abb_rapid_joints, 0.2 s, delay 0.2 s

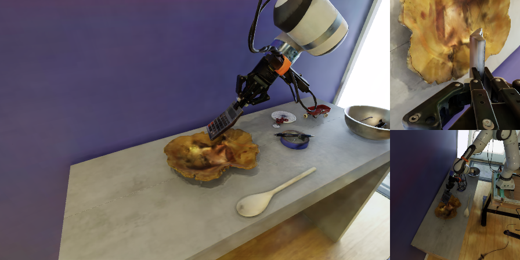R joints -5 30 34 -119 52 165 0, 576 345 160, 18 59 -79, 37 70 61, 10. Camera 146 739 442, 74 -39 -54, -49 -87 -4
MoveAbsJ [-4.8,29.9,34.4,-119.0,52.1,165.3,-0.3], vmax, fine, tool0;
g_MoveTo 9.8;

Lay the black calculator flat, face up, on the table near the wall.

MoveAbsJ [-12.9,29.2,36.7,-119.7,55.7,161.3,-9.1], vmax, fine, tool0;
g_MoveTo 0.4;
